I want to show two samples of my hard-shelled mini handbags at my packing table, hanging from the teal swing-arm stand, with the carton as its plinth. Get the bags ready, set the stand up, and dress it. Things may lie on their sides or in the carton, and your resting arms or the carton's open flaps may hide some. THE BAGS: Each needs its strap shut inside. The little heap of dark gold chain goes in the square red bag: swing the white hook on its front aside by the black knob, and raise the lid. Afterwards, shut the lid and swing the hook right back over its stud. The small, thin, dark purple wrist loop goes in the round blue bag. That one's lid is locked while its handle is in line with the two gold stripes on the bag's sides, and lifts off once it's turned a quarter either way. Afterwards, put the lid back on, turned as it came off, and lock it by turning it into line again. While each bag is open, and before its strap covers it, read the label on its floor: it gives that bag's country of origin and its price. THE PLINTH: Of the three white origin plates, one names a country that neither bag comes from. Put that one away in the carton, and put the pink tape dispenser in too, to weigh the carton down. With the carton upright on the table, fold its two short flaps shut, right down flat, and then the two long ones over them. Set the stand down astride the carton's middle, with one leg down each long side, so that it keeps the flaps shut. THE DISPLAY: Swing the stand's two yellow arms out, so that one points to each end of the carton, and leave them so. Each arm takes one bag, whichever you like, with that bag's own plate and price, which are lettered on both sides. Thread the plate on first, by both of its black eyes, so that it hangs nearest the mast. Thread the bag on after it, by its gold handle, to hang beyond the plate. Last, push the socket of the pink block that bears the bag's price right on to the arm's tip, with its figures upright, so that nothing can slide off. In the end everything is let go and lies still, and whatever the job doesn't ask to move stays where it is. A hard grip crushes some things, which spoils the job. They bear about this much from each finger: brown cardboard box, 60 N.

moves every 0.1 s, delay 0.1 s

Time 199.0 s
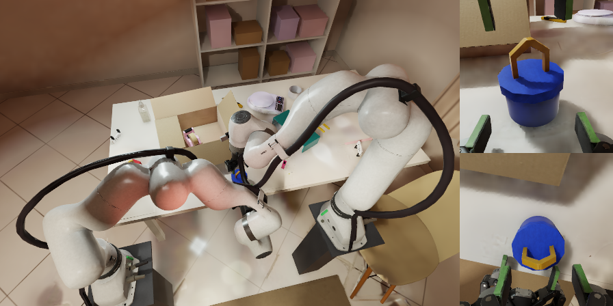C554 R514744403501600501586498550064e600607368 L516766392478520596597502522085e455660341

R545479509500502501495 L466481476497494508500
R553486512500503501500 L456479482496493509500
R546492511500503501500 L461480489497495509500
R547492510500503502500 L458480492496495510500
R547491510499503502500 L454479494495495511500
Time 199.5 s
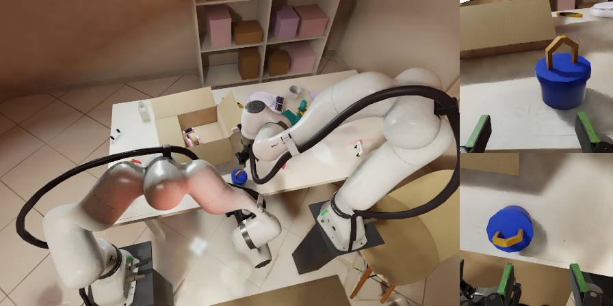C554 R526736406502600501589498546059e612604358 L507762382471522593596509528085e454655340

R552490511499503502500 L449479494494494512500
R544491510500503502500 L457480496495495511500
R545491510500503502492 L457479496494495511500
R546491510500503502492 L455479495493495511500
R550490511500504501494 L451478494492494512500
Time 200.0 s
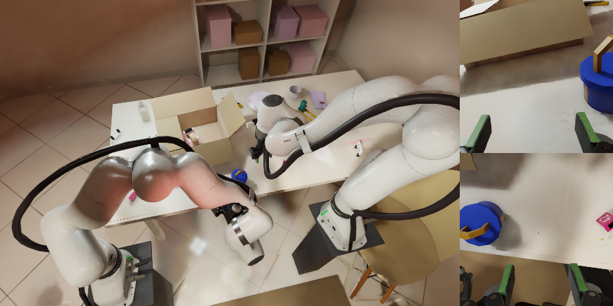C554 R541732409502600500591498541054e622604350 L492759380462525589592522533085e448647342

R542492510500503502500 L460480496494496510500
R543491510500503502500 L460480497493496509500e479469495
R545491510500503502500 L459480496492496509500e477467493
R550491512500503502500 L455480495490495510500
R543493510 L463481496491496508500
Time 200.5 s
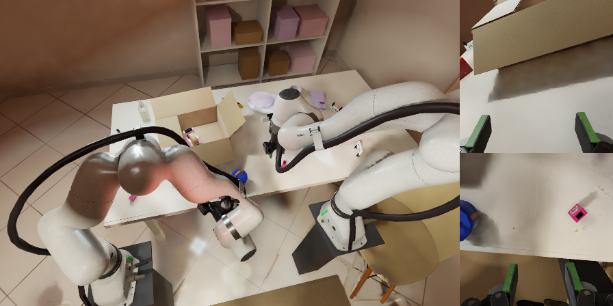C554 R555729413501600500594499535051e631606342 L476754378452528583586535538085e442639343

R544493511501502501493 L462480497490496507500
R546492511502503501493 L460480497489496507500
R551491514502503500494 L455479496488495508500
R544493512 L463481498490496507500
R546495512502502500500 L463480498489496506500
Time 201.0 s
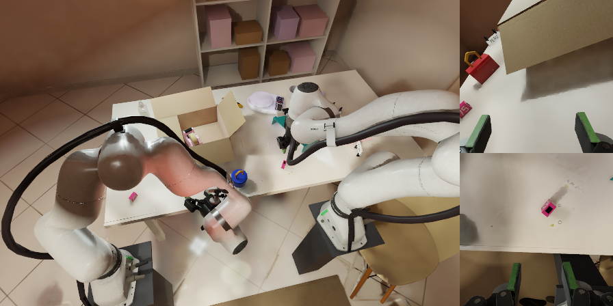C554 R570725416501600499596500529043e638609333 L461750377443532576579547539085e433630342

R548496512502503500500 L462480497488496506500
R552497514502503500500 L458479496487495506500
R544498512 L465480497490497505500e471468472
R545501512501502501494 L464479497489497504500e469466465
R547504511501503500494 L463478496488497504500
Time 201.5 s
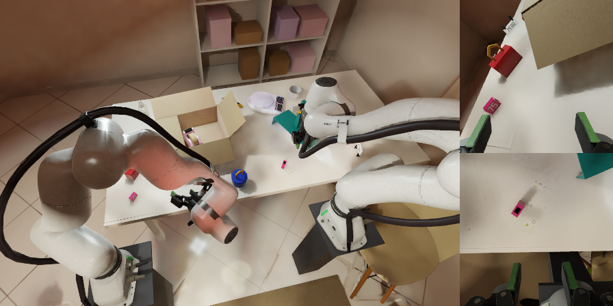C554 R584723421500600499597500523043e641613325 L446746375435538566572558538085e423621338

R552506513501503500500e489507480 L458476495486496504500
R543506511 L466477498489497503500
R544508511501502500492 L465476498488497502500
R545511511501502500492 L464476497487497502500
R550513512501503500494 L460475496486497502500
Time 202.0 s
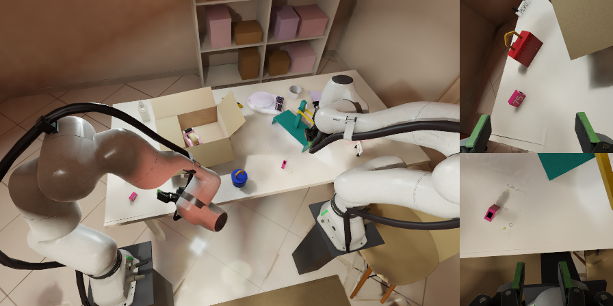C554 R599723424500600499598500517032e639614320 L432742373429545555567566533085e413612327

R542513511 L468476498489498501500
R542515512502502500500 L468475499489499500500
R542518514502502500500 L468475498488499499500
R547521516503503500500 L464475497486498498500
R540520515 L470477500489499498500
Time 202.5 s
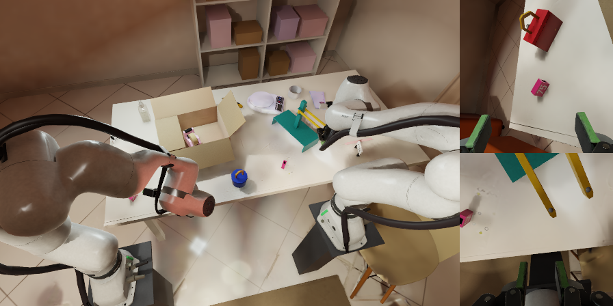C554 R614726427500600499599500511029e637614319 L418737371426553541565572526085e406606308

R541521516502502499500 L471477501489499497500
R543522516501502499500 L472478500488500495500
R548523517501503499500 L471479498486499494500
R542520516 L477482498488500495500
R544520517501502499500 L480481499489501493500
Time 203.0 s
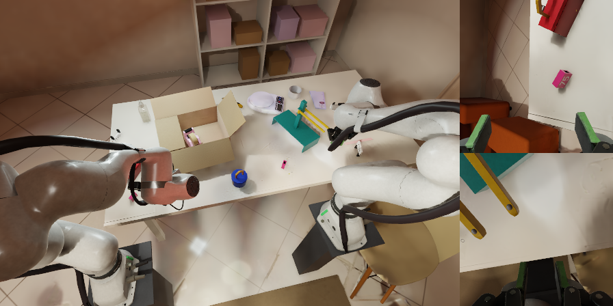C554 R627732430499600499600501505029e633611324 L406732370426561527566572519085e399605289

R546520518501502499500 L481481499488501492500
R550521519501502499500 L480481498487501490500
R544519517 L484483499489502492500
R546520517501501498500 L486483500490502490500
R548520518501502498500 L489483501489503489500
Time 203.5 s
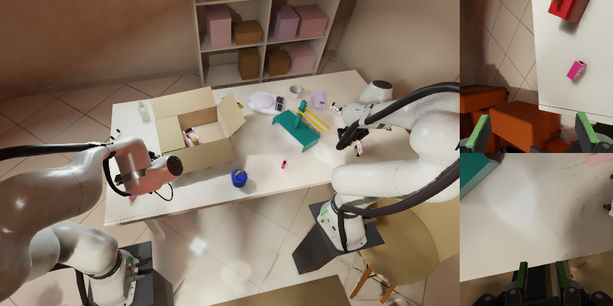C554 R641736434498600499600502499029e632608334 L397726370431571516572568512085e392607278

R553522518501503498500 L488482502488503487500
R546520515 L491485502491503489500
R548521515500502498500 L494484505492503488500
R549521516500502498500 L496483507492504487500
R552522517501502498500 L496481510492504485500
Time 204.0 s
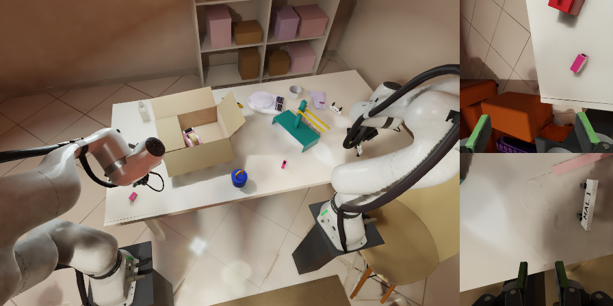C554 R654741437499600499600501494029e632605346 L392722372441581508581559505085e387609272

R545520515 L497482510493503487500
R540529514501501498500 L500478516495504485500
R535538513501501498500 L502476521495505482500
R531540512 L502476523496505483500
R524532509 L505473530498505481500
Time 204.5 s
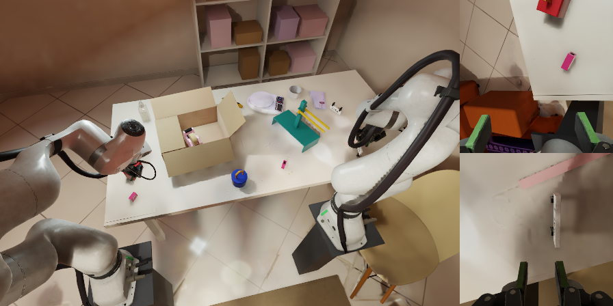C554 R667748441498600500599502489029e633604359 L391716376457590503590543500085e383611269

R518522508 L508471535500506481500
R513513507 L509472536500506482500
R509507507 L512473539501506484500
R508505506 L515475542502507485500
R507504505 L518477544503507486500
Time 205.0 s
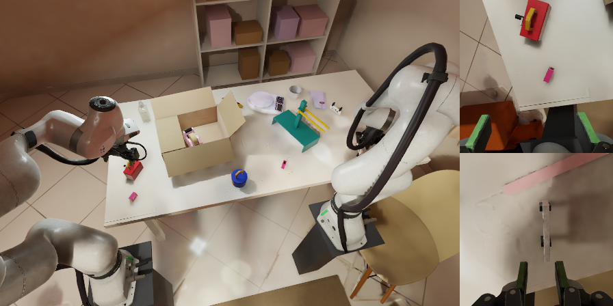C554 R670753442499600498599500489029e633605370 L393707387479597508598521497085e379611270

R506505503 L516482537502506489500
R504504502 L514485534501505491500
R502503501 L513487530501505492500
L512489528501505493500
L511490525501504494500
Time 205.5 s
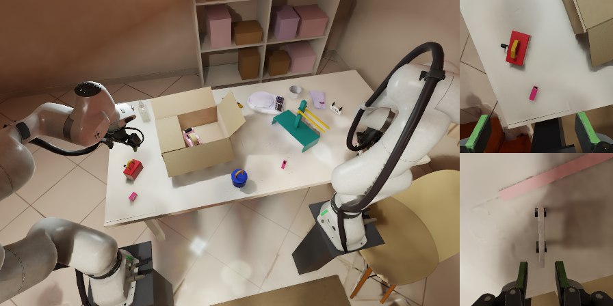C554 R672754443501600500600499491029e633606372 L397700399493599514599508493085e377609275

L509492522500504495500
L508493519500504496500
L507494517500504497500
L507495516500503497500
L507495515499503497500
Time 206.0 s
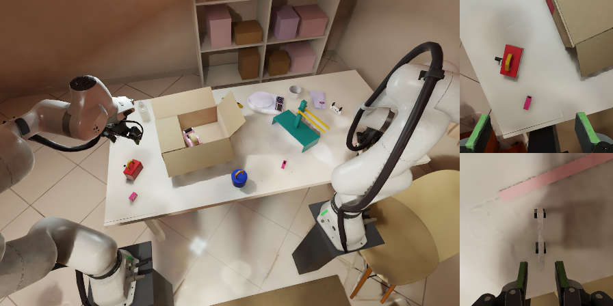C554 R672755443501600500600499491029e633606372 L399698404498598517600503492085e377608278

L507495514499503497500
L506496513499504497500
L505498511499503498500
L504499508499503499500
L503499507499503499500
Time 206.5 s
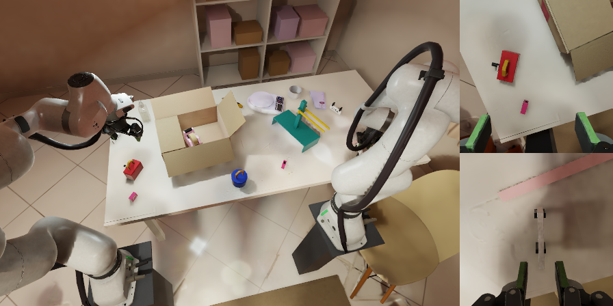C554 R672755443501600500600499491029e633606372 L400696407501598518600501491085e377607280

L503499506499503500500
L503499506498503500500
L503500505
L502500504
hold
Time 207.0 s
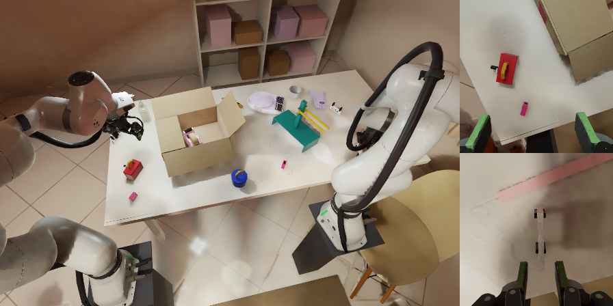C554 R672755443501600500600499491029e633606372 L401696408502598518599500489085e377607281

hold
L499500497
L499499496
L499499496
L499499497
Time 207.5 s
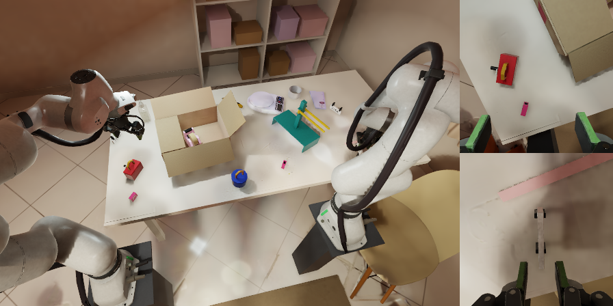C554 R672754443501600500600499491029e633606372 L401696409502599517599500488085e377606283

L500499498
L500499498
L500499498
L500499498
R500508498499501501500
R501516497
R502516497
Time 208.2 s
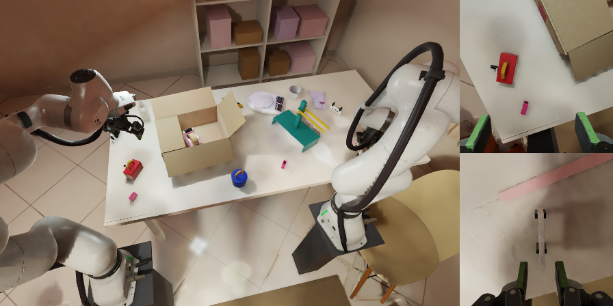C554 R672754443500600501599500489029e633606373 L401696409502599517599500488085e377607283

R504520498
R506522500
R507522502500498497500
R507519503500498496500
R507518503500498496500
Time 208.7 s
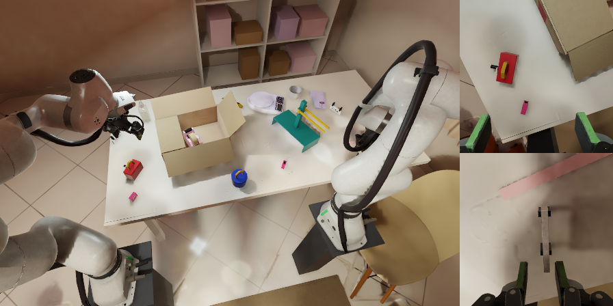C554 R671759442497600500599503488029e632607377 L401696408502599516599500488085e377607283

R507517503500498496500
R507517503500498497500
R508517503500498497500
R509516503500498497500
R511513503500498496500
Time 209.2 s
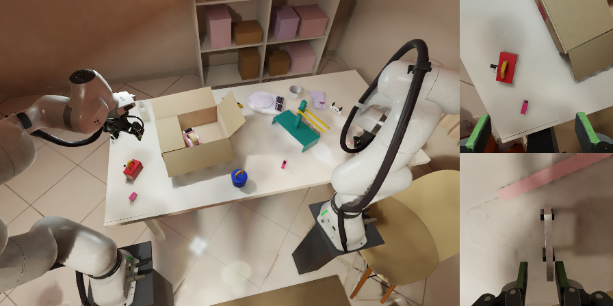C554 R670762442497600500599503488029e631608381 L401696408502599516599500488085e377607282

R512511503500498496500
R512508503500498496500
R511507503500498497500
R511507503500498497500
R511507503500498497500
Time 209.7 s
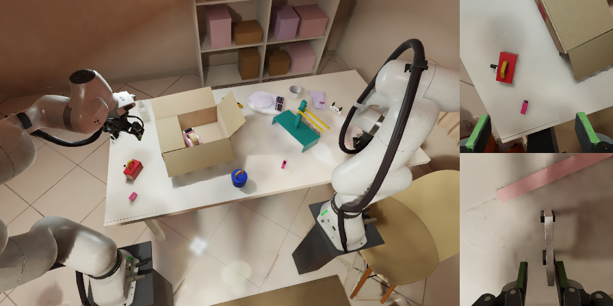C554 R670764442498600500599502488029e631609384 L401696408502599516599500488085e377607282

R510506502500499497500
R507505501
R504503501
hold
hold
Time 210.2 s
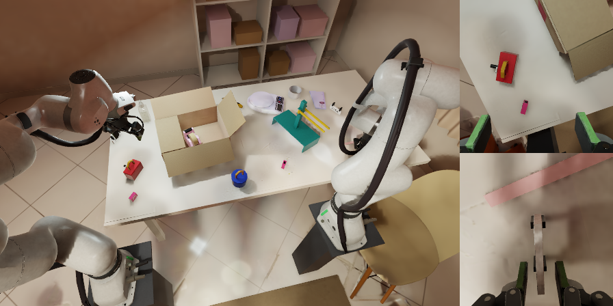C554 R673766442500600499599499489029e631610387 L401696408502599516599500488085e377607282

R499498500
R499498500
R498498500
R498498500
R498498500
R498498500
R498498500
R498498500
R498498500501500501471
R498498500501500501470
R498499499500500501473
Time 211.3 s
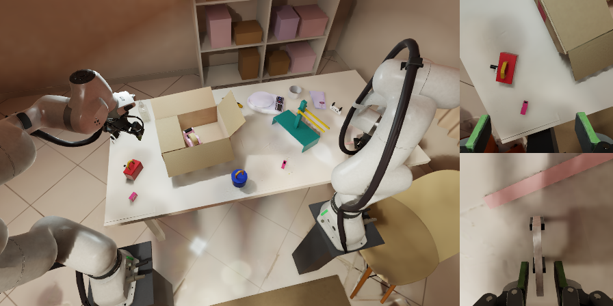C554 R673766443500600500599500489022e631610387 L401696408502599517599500488085e377607282

R499499498500499500483
R499500497500499500492
R499500497500499500492
R500500498500500500492
hold
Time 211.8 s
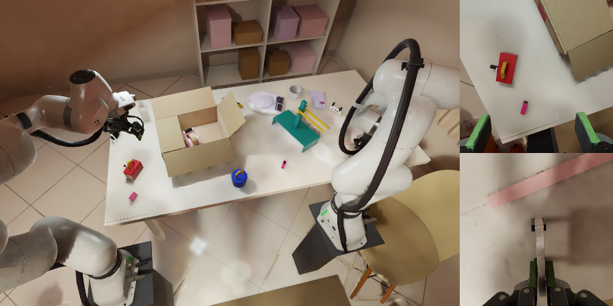C554 R672765442500600500599500489007e631610386 L401696408502599517599500488085e377607282

hold
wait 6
R499481499
R498461498500499500492
R487443488500496501492
R474432479500494503492
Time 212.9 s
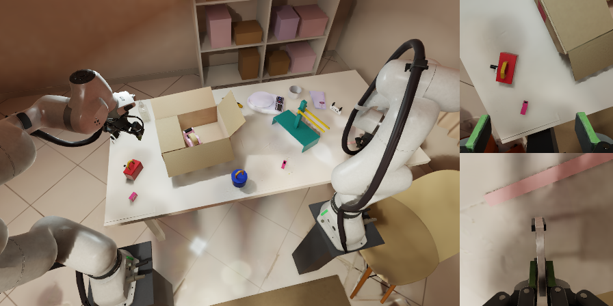C554 R674761443503600499600497492007e632608380 L401696408502599517599500488085e377607282

R462428469501492504492
R457427463501490504492
R456428460501489503492
R457430459501488502492
R453434461501488501492
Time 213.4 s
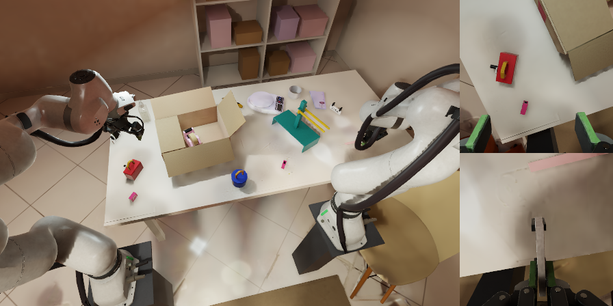C554 R664737434501600499600499507007e633607342 L401696408502599517599500488085e377607282

R449438462501487501492
R448452470501487500492
R448465477500488501492
R445475483500488502492
R456485489498491503492
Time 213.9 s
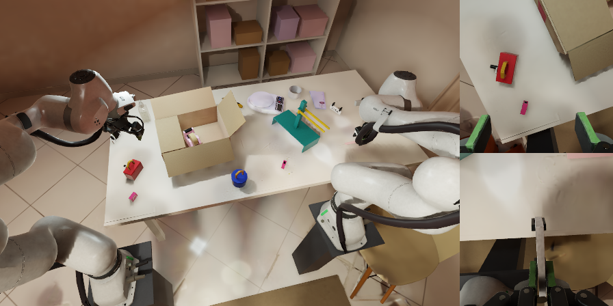C554 R648717424503600502597497523007e630620309 L401696408502599517599500488085e377607282

R454491493498492503492
R452495496497493504492e525506499
R445496498496492503492e528501506
R454497498496494503492
R453498498496494503492
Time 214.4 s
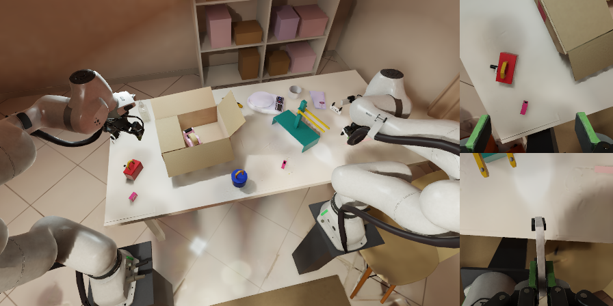C554 R634714424503600504594496534007e634625303 L401696408502599517599500488085e377607282

R451499499496494503492
R446499500495493502492
R455500499495495502492
R454501501495495502492
R452501504496494502492
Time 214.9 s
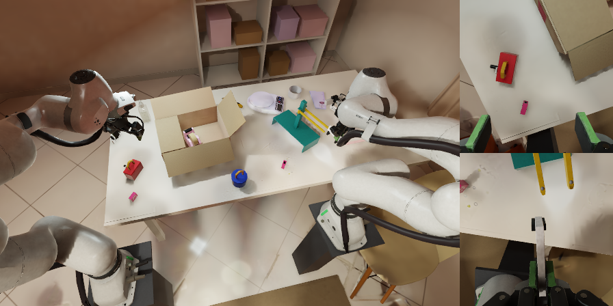C554 R619713424502600504590497543007e640624306 L401696408502599517599500488085e377607282

R446500507496493502492
R454500507496495501492
R453500507495495501492
R450500508495495501492
R444500509495493501492
